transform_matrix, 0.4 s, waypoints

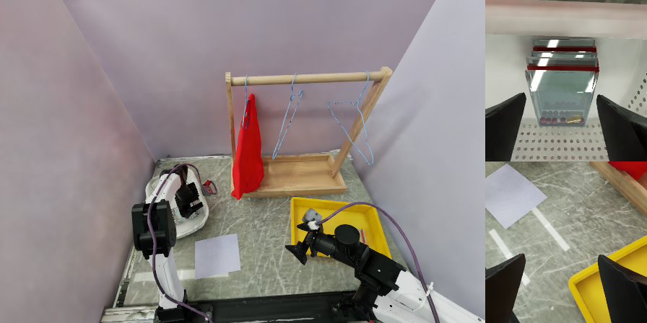R 195 -94 201, 58 72 -37, 78 -63 0, 85. L 404 344 56, 5 -10 -99, -92 -40 0, 80. Camera -53 73 893, 66 -1 -75, -5 -100 -3
right matrix: 0.232 0.779 0.582 0.195 0.290 -0.627 0.723 -0.094 0.928 0.001 -0.372 0.201; gripper: 0.085
left matrix: 0.393 -0.919 0.046 0.404 -0.913 -0.395 -0.096 0.344 0.107 -0.005 -0.994 0.056; gripper: 0.080

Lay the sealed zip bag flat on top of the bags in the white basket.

right matrix: 0.236 0.780 0.580 0.195 0.299 -0.626 0.720 -0.094 0.925 0.003 -0.381 0.201; gripper: 0.086
left matrix: 0.401 -0.915 0.030 0.403 -0.910 -0.402 -0.101 0.346 0.105 0.013 -0.994 0.108
